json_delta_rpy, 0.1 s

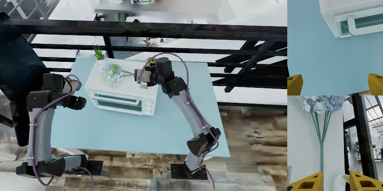R 434 -22 376, 65 60 -47, 63 -7 77, 26. L 285 324 319, 50 -4 -87, -26 -96 -11, 76. Camera -83 -32 979, 53 1 -85, 4 -100 1

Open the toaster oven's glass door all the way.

{"right": {"position": {"x": -4.9, "y": -11.0, "z": -2.0}, "rotation": {"roll": 0.7, "pitch": 2.6, "yaw": -2.1}}, "left": {"position": {"x": 1.5, "y": -4.9, "z": -0.1}, "rotation": {"roll": 1.6, "pitch": -0.3, "yaw": -3.1}, "grip": 0.76}}
